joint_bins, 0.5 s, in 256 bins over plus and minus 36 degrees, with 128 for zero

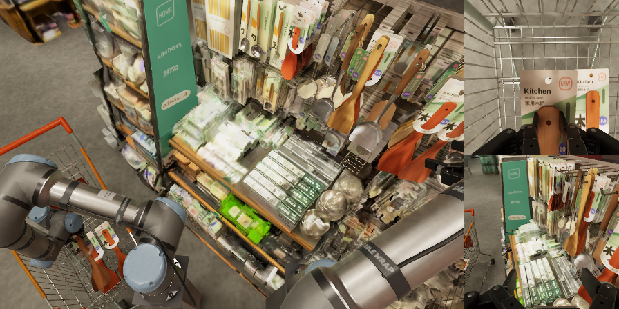R joints -147 -61 -100 -112 148 -94, 219 -415 1416, 69 49 -53, 57 -82 -1, 88. L joints -8 -161 -97 -16 93 35, 199 793 539, -5 -6 -100, 72 -69 0, 30. Camera -125 8 1884, 55 3 -84, 7 -100 1

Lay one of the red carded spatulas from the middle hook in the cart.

128 128 128 128 128 128 255 128 118 132 135 128 128 0
